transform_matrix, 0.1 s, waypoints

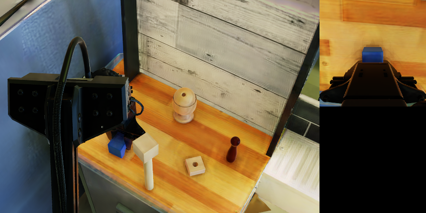R 304 189 21, 4 0 -100, 12 -99 0, 29. Camera 3 -112 667, 50 35 -79, 58 -82 0
matrix: 0.992 0.120 0.035 0.304 0.119 -0.993 0.005 0.189 0.036 -0.001 -0.999 0.021; gripper: 0.029

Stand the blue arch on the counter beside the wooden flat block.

matrix: 0.992 0.122 0.041 0.304 0.122 -0.993 0.006 0.190 0.041 -0.001 -0.999 0.021; gripper: 0.000
